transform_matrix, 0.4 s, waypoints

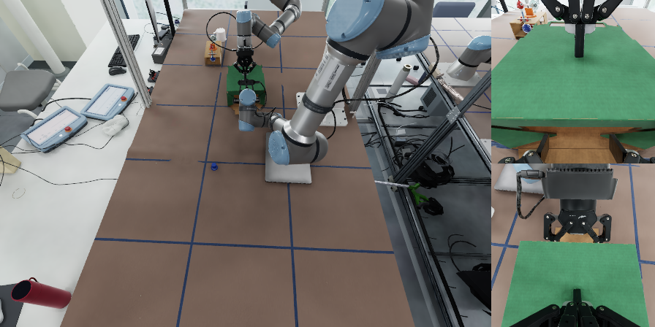R 428 -109 129, -3 34 -94, 100 7 0, 0. L 420 -22 32, 4 -71 -71, -100 -7 0, 88. Camera 378 1109 1013, 2 -58 -82, -100 -4 -1
right matrix: -0.067 0.997 -0.026 0.428 0.937 0.071 0.341 -0.109 0.342 -0.002 -0.940 0.129; gripper: 0.000
left matrix: 0.049 -0.998 0.044 0.420 -0.706 -0.066 -0.705 -0.022 0.706 0.003 -0.708 0.032; gripper: 0.088

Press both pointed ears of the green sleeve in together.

right matrix: -0.066 0.997 -0.026 0.428 0.938 0.072 0.340 -0.109 0.341 -0.002 -0.940 0.129
left matrix: 0.048 -0.998 0.042 0.417 -0.706 -0.064 -0.705 0.016 0.706 0.004 -0.708 0.074; gripper: 0.084
